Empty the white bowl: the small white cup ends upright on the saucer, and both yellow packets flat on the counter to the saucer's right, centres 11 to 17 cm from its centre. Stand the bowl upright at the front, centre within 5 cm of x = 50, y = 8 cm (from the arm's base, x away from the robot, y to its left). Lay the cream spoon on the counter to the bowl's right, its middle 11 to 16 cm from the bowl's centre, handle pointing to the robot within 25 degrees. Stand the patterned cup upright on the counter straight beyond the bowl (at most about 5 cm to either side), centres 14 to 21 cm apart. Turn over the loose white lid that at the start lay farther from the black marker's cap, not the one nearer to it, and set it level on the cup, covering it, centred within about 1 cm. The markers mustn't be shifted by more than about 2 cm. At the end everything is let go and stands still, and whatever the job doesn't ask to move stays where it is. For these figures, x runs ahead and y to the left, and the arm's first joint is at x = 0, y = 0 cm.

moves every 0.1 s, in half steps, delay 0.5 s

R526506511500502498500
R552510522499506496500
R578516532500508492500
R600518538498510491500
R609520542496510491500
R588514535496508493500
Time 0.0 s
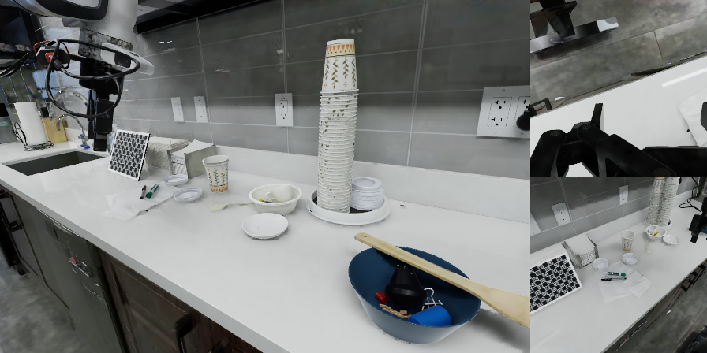C519 R409528391468594493442486580087e364437300

R588514537496508491500
R592512538497510489500
R601510540497512489500
R585508532496510491500
R588508535496510491500
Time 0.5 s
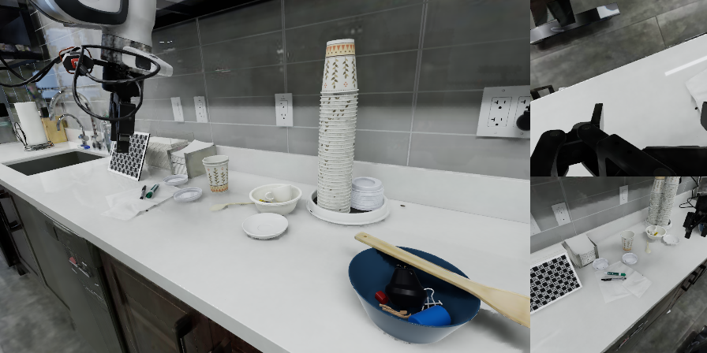C519 R422531396471596495445488583087e370437306

R594510536497512489500
R603510541497512489500
R586508534496510491500
R588510535496510491500
R593510538497512489500
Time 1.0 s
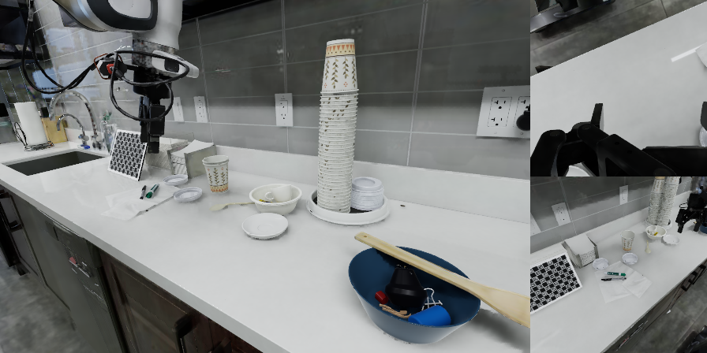C519 R433533401475597496448490585087e376438314

R603510541497512487500
R587508532499510489500
R590510535498512491500
R594510536498512491500
R603510541499512489500
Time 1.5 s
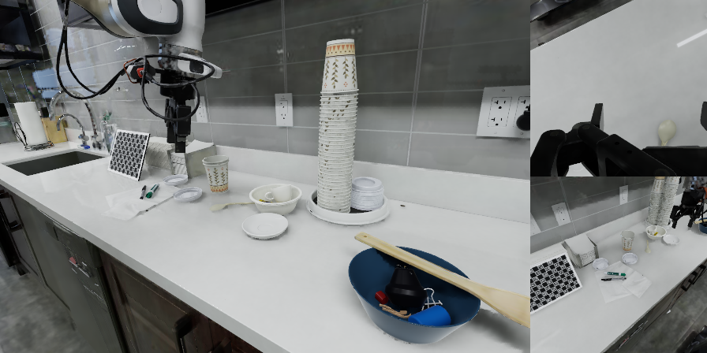C519 R448535407480598497453493588087e384441322

R588508535499510489500
R590510535497512489500
R594510536497512489500
R605510541497512487500
R589508533499510489500
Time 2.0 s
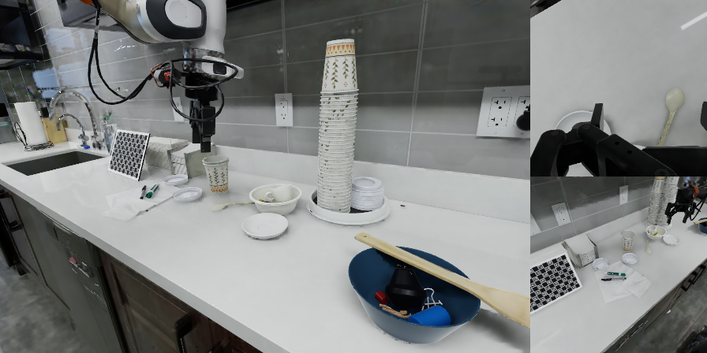C519 R462537413484599498458495590087e391446330

R592512534499512489500
R594514536499512489500
R603516541499514489500
R586512534499510489500
R591518533498510491500
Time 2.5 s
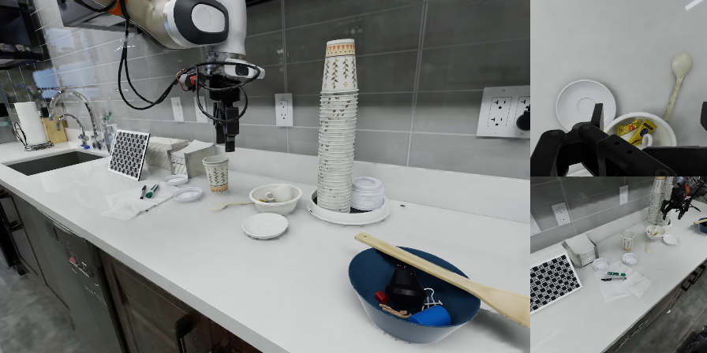C519 R474539418488599499462497592087e397451336

R587518532498510491500
R585518530498512491500
R578516526498510493500
R561512520497508495500
R551508517497508495500
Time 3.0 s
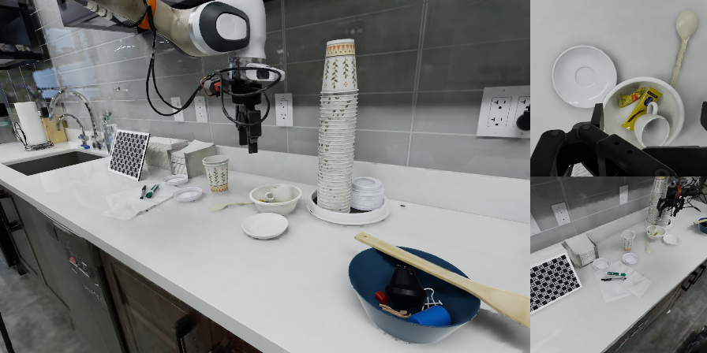C519 R489543424493600500468497595087e406460344

R544504513497506495500
R538502512497506497500
R533500506497506497500
R532500506497506497500
R530500504497506497500
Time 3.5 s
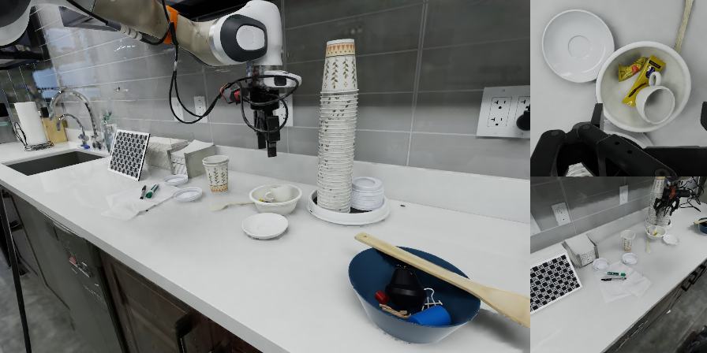C519 R500547428497600501471498596087e412468349

R528500503497506497500
R526500503497506497500
R521498499496504499500
R515496498
R512494495
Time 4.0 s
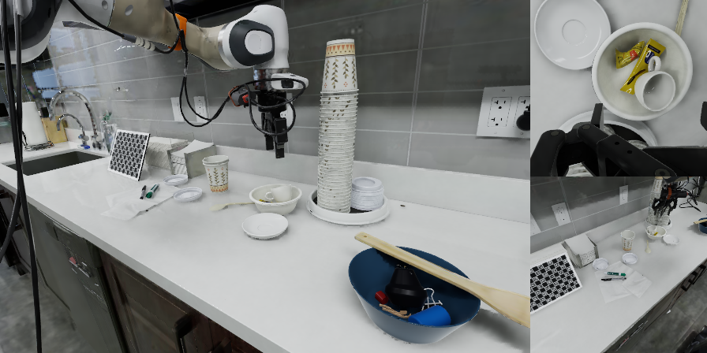C519 R505549431499600502473498596087e415474351

R510494494
R508494494
R508494494
R508494494
R505496495
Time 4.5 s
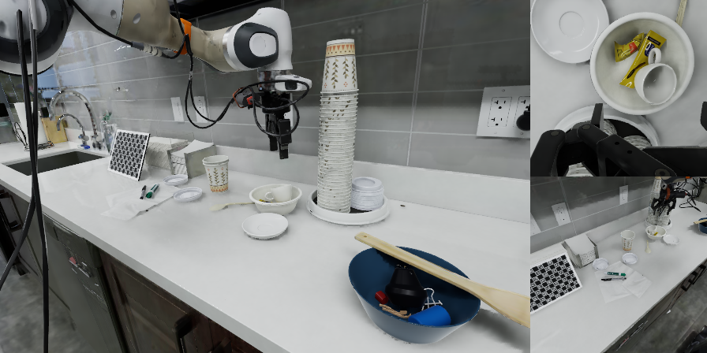C519 R507549432499600502474498597087e417477352

R504500499
hold
hold
hold
hold
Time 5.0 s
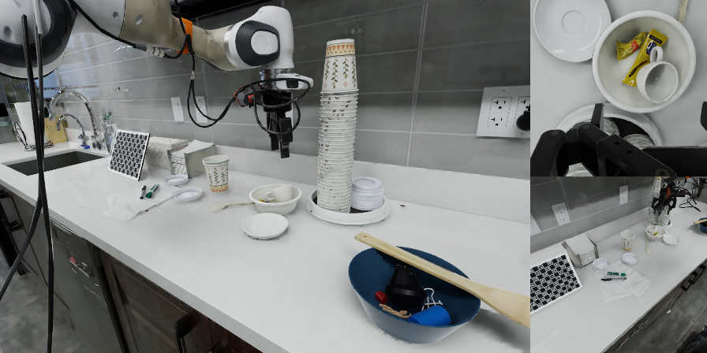C519 R508549431499600501475499597087e417478353

hold
hold
R493510504495516495500
R490524508492532492500
R486534513489542487487
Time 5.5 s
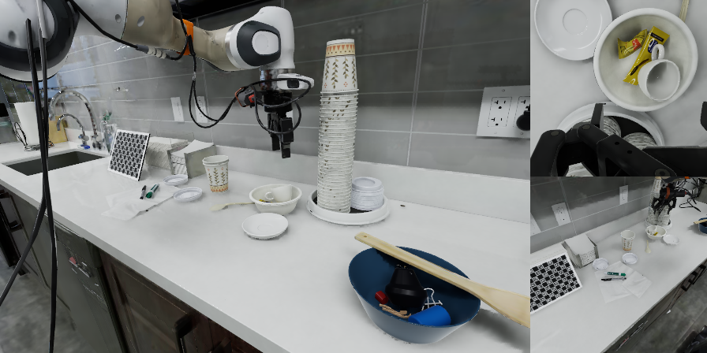C519 R509549431500600500475500597087e418479353

R483544516488548482487
R485548517487550480473
R488548515487552478482
R491548512489552477469
R493546513492550475477
R493546511494550476471
R493544511494550476480
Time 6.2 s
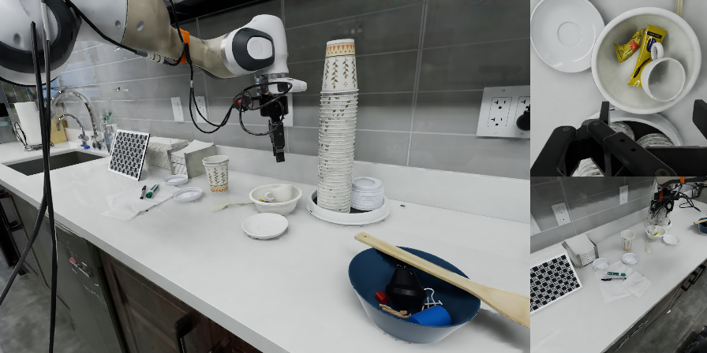C519 R506553433505600492500508600074e415481357

R494546509494550474488
R495548511495548472500
R500552506497536479500
R508554502500522485500
R513540497502510492500
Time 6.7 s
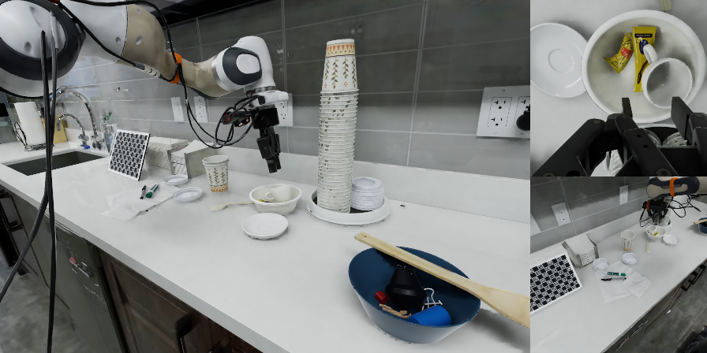C519 R504561436514597481534513593032e411485363

R518536492503504495500
R517532492
R512532493
R508526492
R506526491
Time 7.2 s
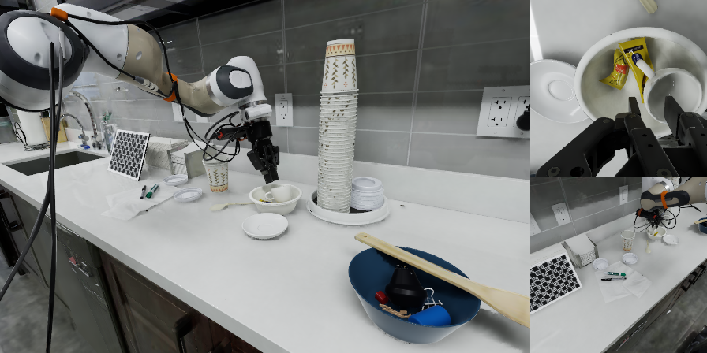C519 R502570437520594474555512583028e408489367

R506524491
R506524493
R506524493
R506524493
R504524493
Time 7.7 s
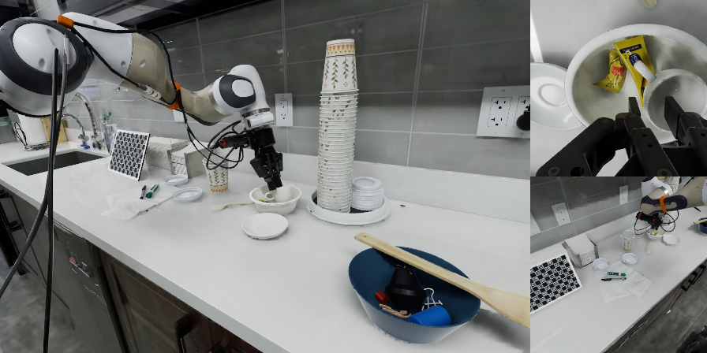C519 R504573436521594473555511582028e409491367

R503520495
R501514494
R501510496
R501508496
R501508496
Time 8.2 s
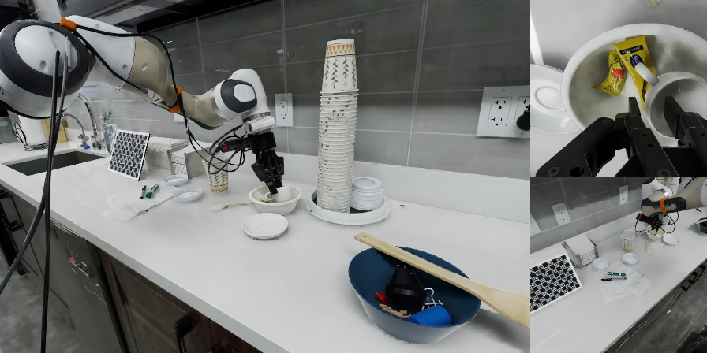C519 R505576435521594473555511582028e409491367

R501508496
R499506496
R497502495
R495496497
R494494499
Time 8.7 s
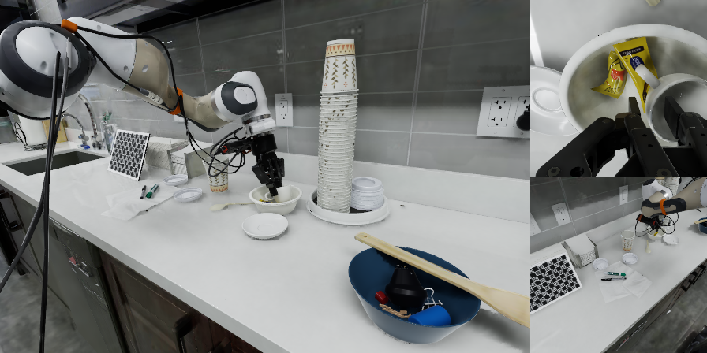C519 R505577435521594473555511583028e409492367

R494492500
R494496500
R493500502
R493504502
R495504505
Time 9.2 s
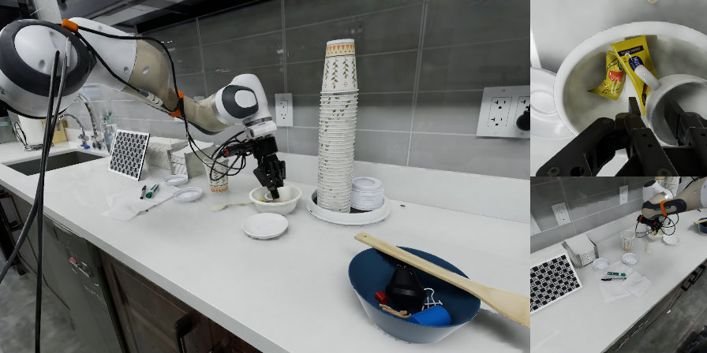C519 R506579435522594475555509583028e409491367

R497504503
R499502504
hold
hold
hold
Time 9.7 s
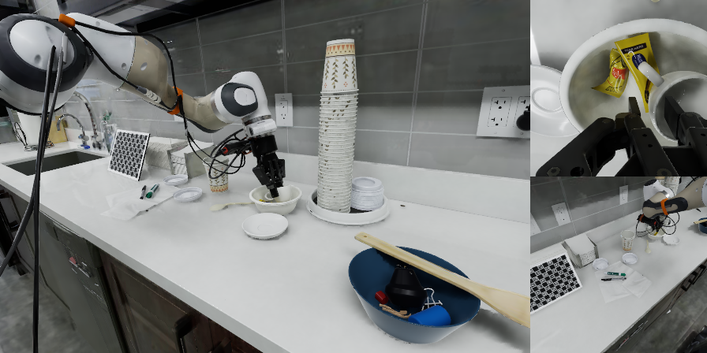C519 R505578434522594475555510583028e409490367

R504500501500500500472
R504500501500500500472
R504500501500500500475
R504500501500500500483
R504500501500500500492
R504500501500500500493
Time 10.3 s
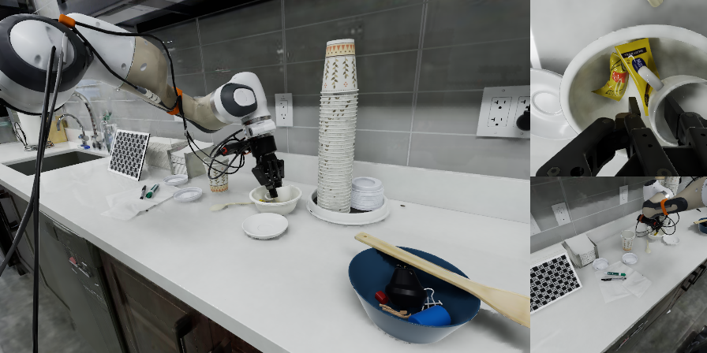C519 R505578435521594475555509583026e409490367

R504500501500500500493
hold
hold
hold
hold
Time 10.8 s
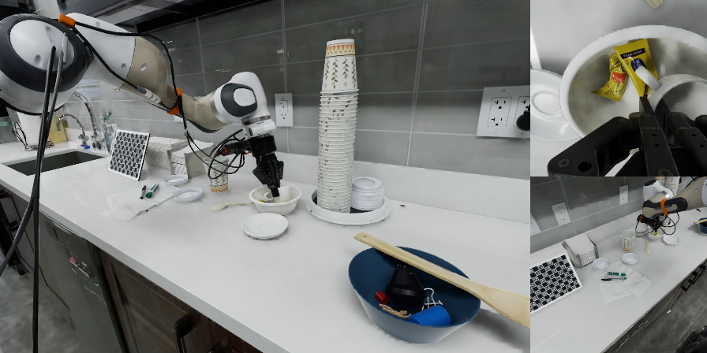C519 R505578434521595475556509583008e409490367

R501478502
R501456502
R499430498
R494410492
R482404458503498505493
R470408424510498509493
R458434396514498512493
R446462381519498513493
R436484378521498516493
R426498378521498516493
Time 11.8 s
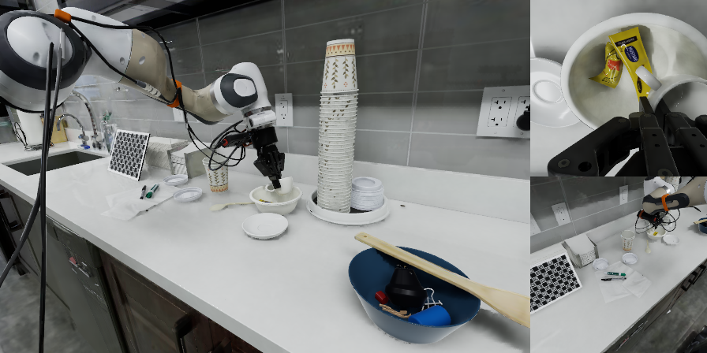C519 R506570436522595477556507583008e409487365

R423504379521498514493
R422504383522498512493
R424522392524498512493
R429538399525496515493
R435546413524496512493
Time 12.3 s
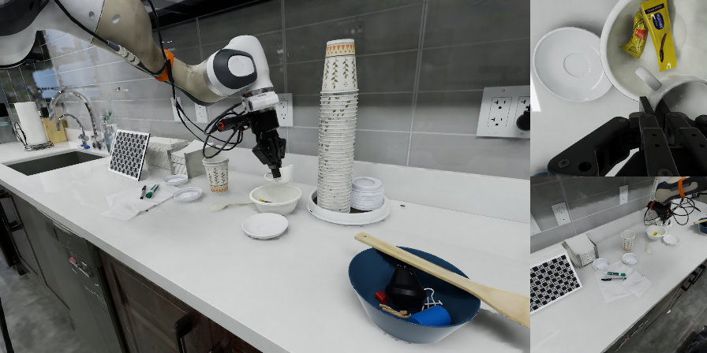C519 R505560421517598487556501583008e404468354

R446556437520496511493
R453556459516498508493
R460552478515498506493
R469536486512498503493
R474530489508496502493
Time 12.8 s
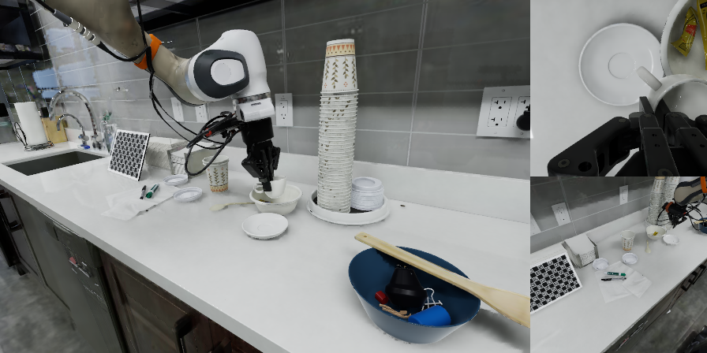C519 R498564404510599500556495583008e400456343

R480526491
R482526491
R485522492
R487524493
R487524493
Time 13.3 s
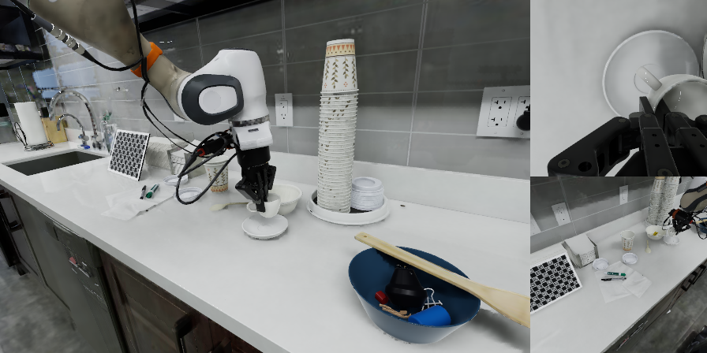C519 R494572400506600507556491582008e401454339

R489524493
R489526493
R490526491
R490522491
R490516491
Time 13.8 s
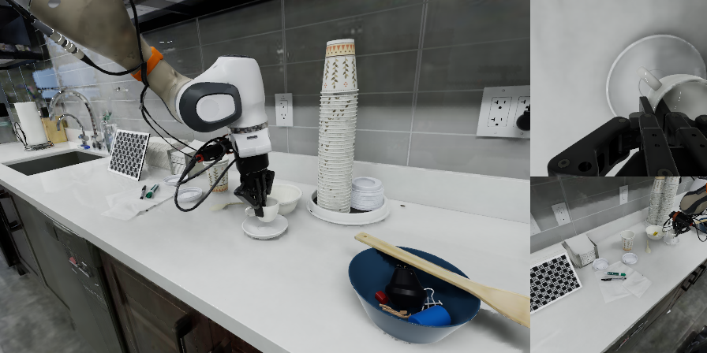C519 R493575400506599508556490582008e401454339

R489512493
R489508493
R489506493
R491504496
R493498496
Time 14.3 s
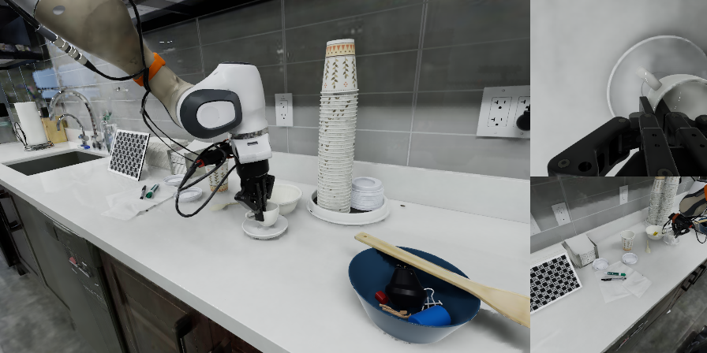C519 R493578399506599508556490582008e402455340

R495496497
R495496497
R494496499
R496496499
hold
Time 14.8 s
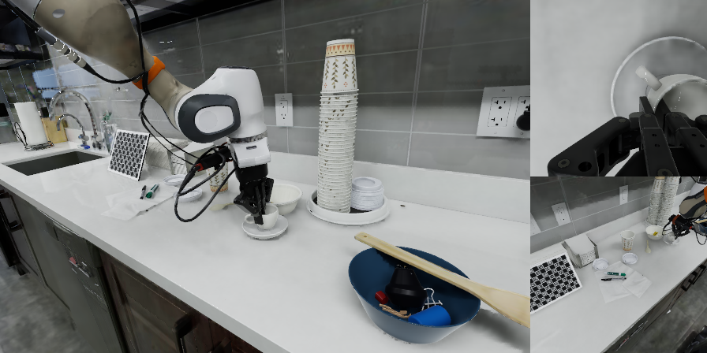C519 R493580399506599509555489583008e402455340

hold
hold
hold
hold
hold
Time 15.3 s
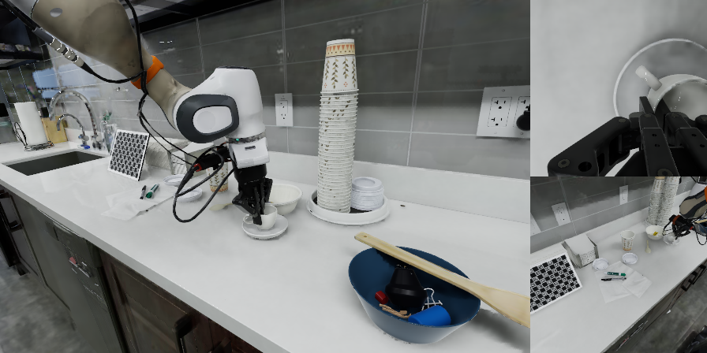C519 R492580399506599509555489583008e402455340

hold
R500500500500500500517
R500500500500500500517
R500500500500500500516
R500502500500500500508
hold
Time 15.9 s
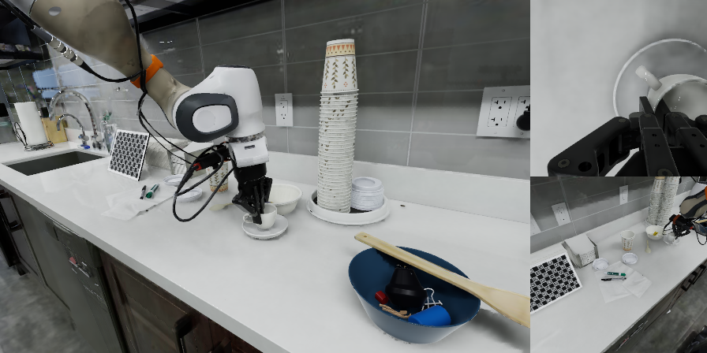C519 R492579399506599509555489583008e401455340

hold
hold
hold
hold
hold
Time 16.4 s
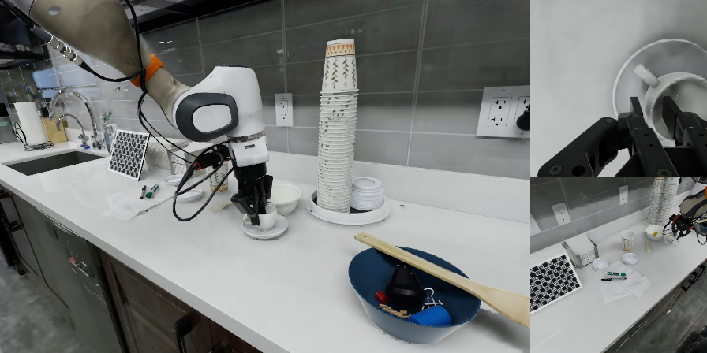C519 R492579399506599509555489583025e401454339

hold
R500476500
R499450498
R510428527496492501500
R519412554493482502500
R532428578489474501511
R541456591487472501511
R548484595485472500509
R548508572485478500500
R554520573484478500500
R554520572484478500500
R554516573485478500500
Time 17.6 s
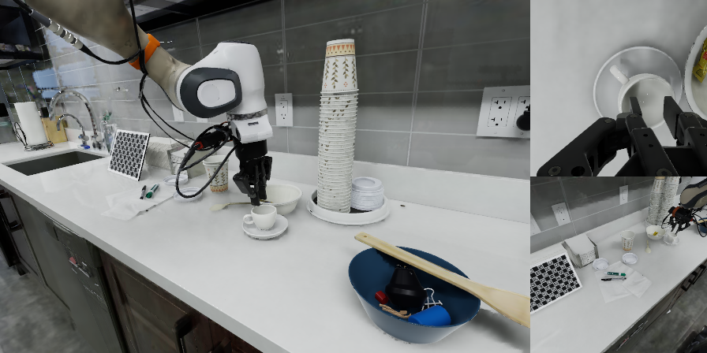C519 R493566408504599511547489587035e401455340

R551512569486480498500
R545510551488484499500
R541512541488486497500
R537512534490488498500
R534510529490490498500
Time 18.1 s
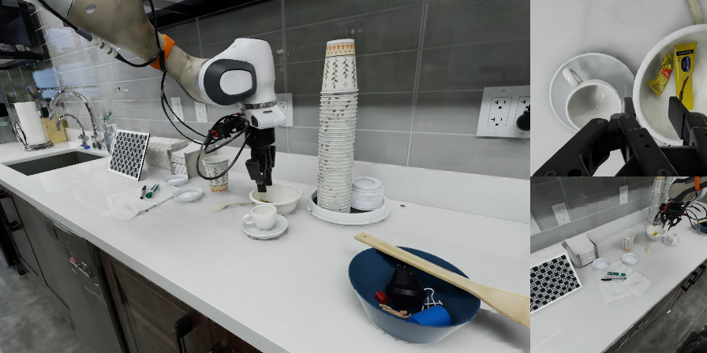C519 R497566420501600507536493593036e406462347

R529510526490492498500
R527510523490492498500
R526510521490494498500
R524510520490494498500
R522510518490494498500
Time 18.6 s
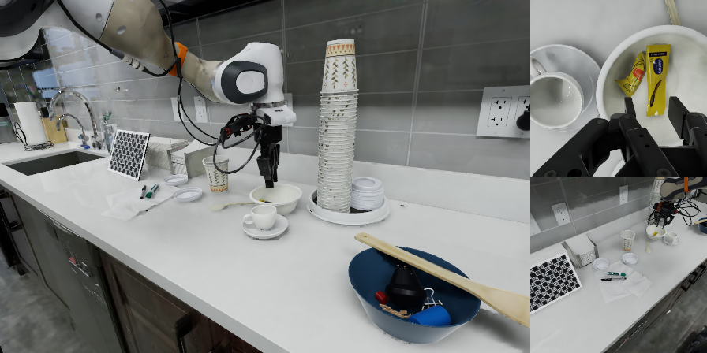C519 R501567429500600505528495596036e411471353

R519508513490494498500
R518508509492496498500
R516506504493496496500
R515506500493498496500
R511504499493498496500
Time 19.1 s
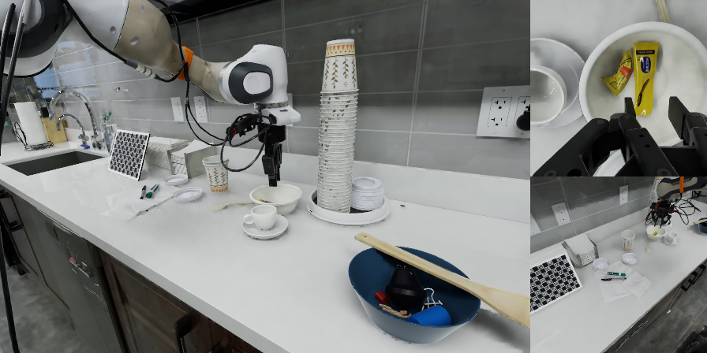C519 R503568433499600504524497597036e413477355

R511504499493498496500
R508504502492500498500
R506502501
R505500503
R503500503
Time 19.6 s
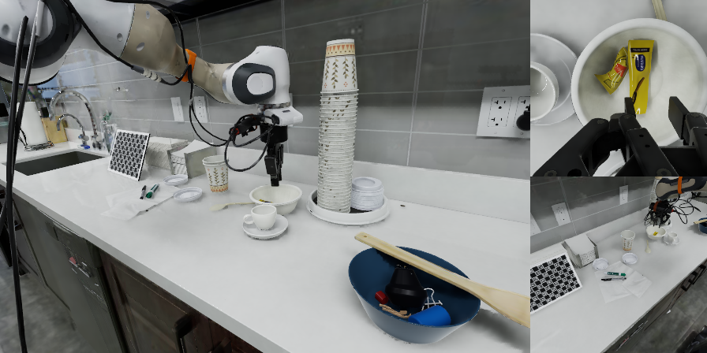C519 R505568434499600503523497597036e415480356

hold
hold
hold
R497498497
R497498497
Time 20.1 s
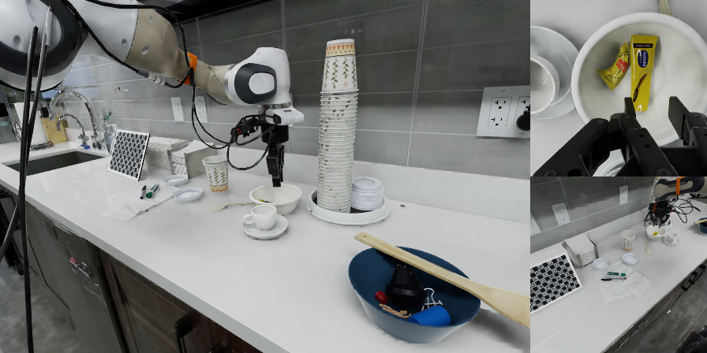C519 R506569434500600500521500598036e416482357

R497498497
R497498497
R497498497
R497498497
R497498497
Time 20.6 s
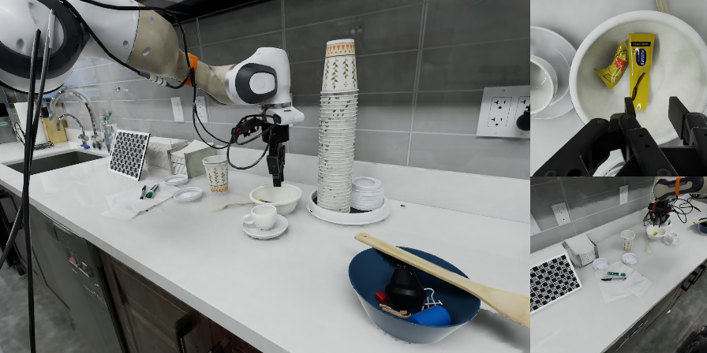C519 R506569434500600500523500597036e416483357

R497498497
R497498497
R497498497
R497498497
R497498497
R504522499500502500500
R513544499500504500500
R518564503
R523576506502506499500
R524564512503504497500
R520560518505504497500
R517552521505502497500
R517544521507502496500
R517542523507502496500
R515540520507502498500
R513538520507502498500
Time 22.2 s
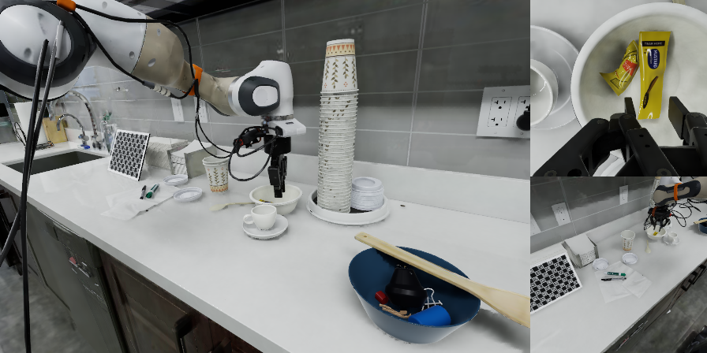C519 R506577432499600497525503597036e417486358

R513530520507502498500
R515526520507502498500
R513526520507502498500
R513522520507502498500
R513520520507500498500
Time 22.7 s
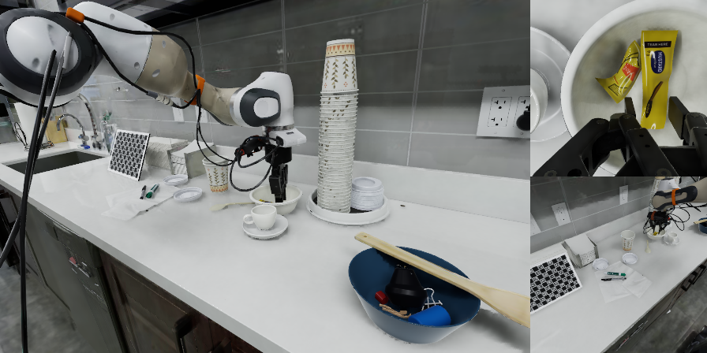C519 R507583432499600497525503597036e418489359

R509520523507500498500
R506522524507500498500
R504522524507502498500
R507522522507502498500
R508520518507502498500
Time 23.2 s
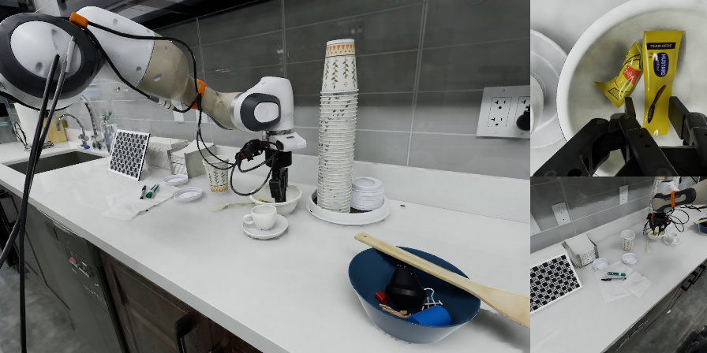C519 R507586432499600497525503597036e418490359

R508520517507502498500
R508518517507502498500
R508518517507502498500
R507516514
R503510511
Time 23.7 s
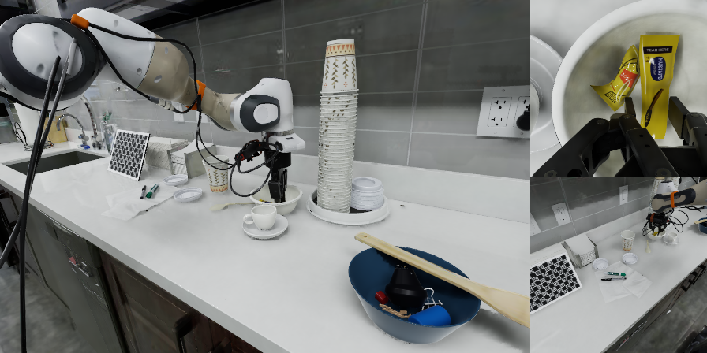C519 R506586433499600497525503597036e418490359

R502504507
R501504504
R501504502
hold
hold
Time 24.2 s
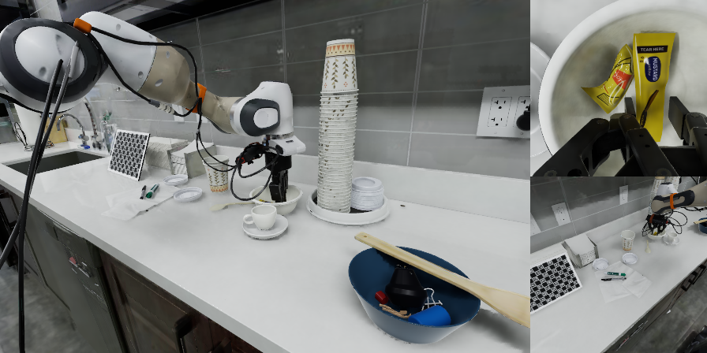C519 R507588434500600499526501597036e419491360

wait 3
R502502500500498500464
R502502500500498500464
R502504500500498500467
R500504500498498500476
R500504500498498500476
R500504500498498500476
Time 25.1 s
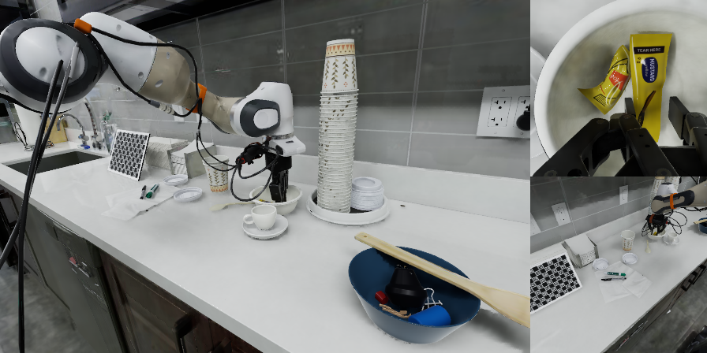C519 R507588435500600500526500596035e419491360

R500504500
R500504500
R500504500
R500504500
R500480500
R500454500
R500424498
R499396496
R503392464498502501490
R507398432495506503490
R508416411495506503490
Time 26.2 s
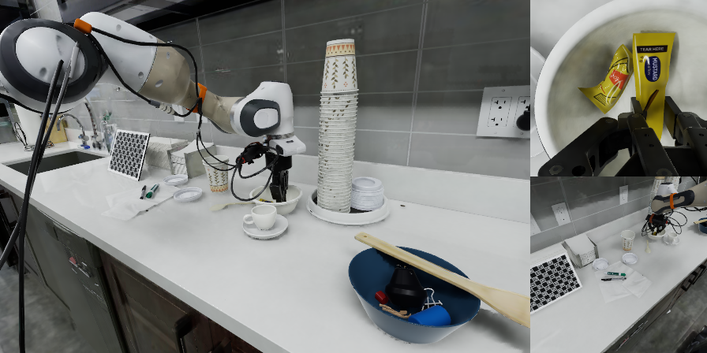C519 R507588435500600501526499596024e419491360

R505438392495508505490
R501454383494508507490
R498462380497508505490
R491468407497504503490
R491470407499504504490
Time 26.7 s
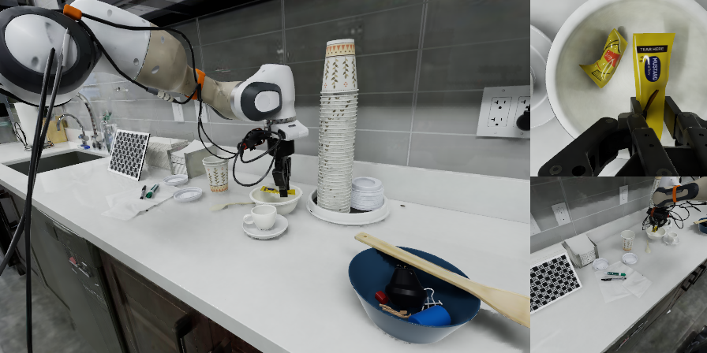C519 R511577434503600502528497596024e418487358

R491472405499504504490
R496472396501506502490
R493472414
R492472409501504502490
R493472407501504502490
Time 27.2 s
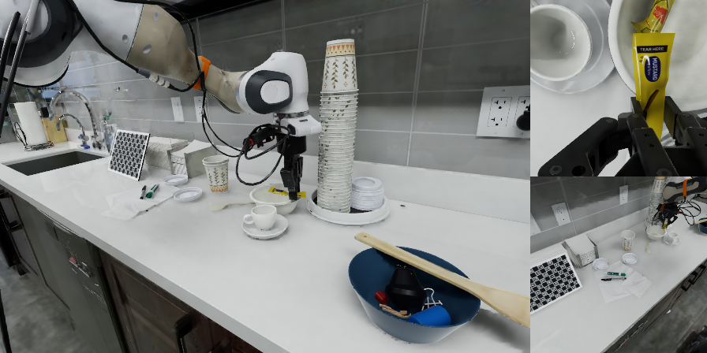C519 R516573417501600500535500594024e418479352

R495472398501506502490
R492474418
R493478416501504502490
R493484414501506502490
R496490404501508502490
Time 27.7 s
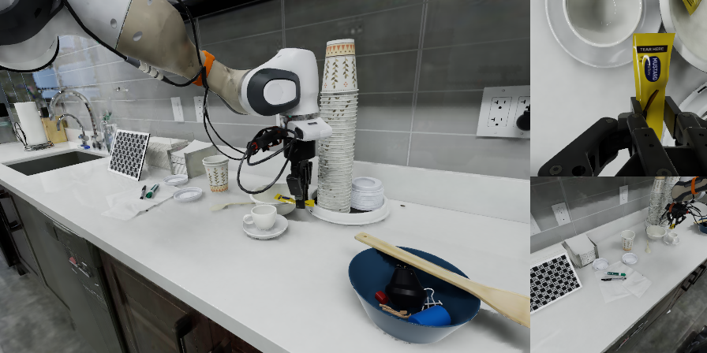C519 R520573403501600499540500592024e418474347

R491488421
R488506435502504500490
R486520451502502500490
R483530461502502500490
R482528465
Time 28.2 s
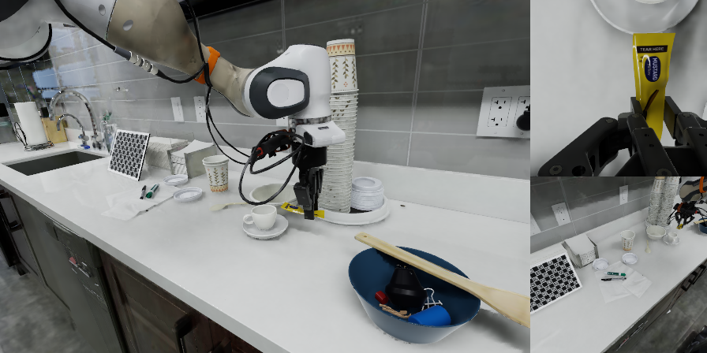C519 R524574388501600499546501589024e419471343

R487526472502500500490
R489522479
R489516485
R491508487
R490504491
